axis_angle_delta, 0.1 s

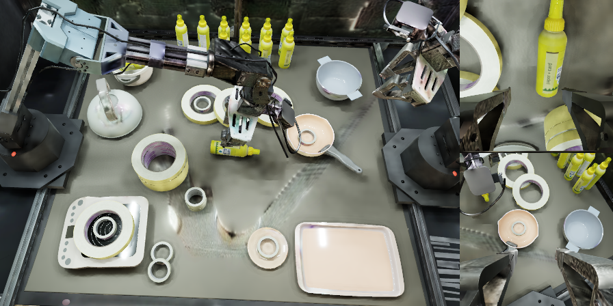R 68 -285 235, 31 45 -84, 89 -44 10, 42. L 49 16 63, -1 26 -97, -100 4 2, 55. Camera -368 2 730, 48 0 -88, 4 -100 2

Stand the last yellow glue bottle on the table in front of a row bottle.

right position: -5.3 -2.9 3.1; rotation: 0.04 0.24 0.97 20.6; gripper: 4.4
left position: 0.2 -2.1 -0.3; rotation: -0.94 -0.16 -0.29 3.2
